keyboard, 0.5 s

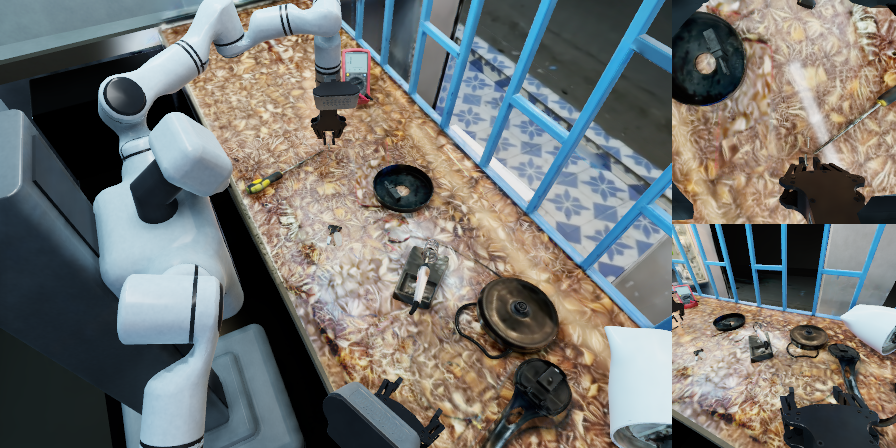R 112 616 149, 53 60 60, 76 -2 -65, 62. L -19 721 825, 0 100 1, -100 0 -7, 18. Camera 754, 0 80 60, 100 0 0

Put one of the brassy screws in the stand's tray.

L> d7 r10 s75 e1 x1
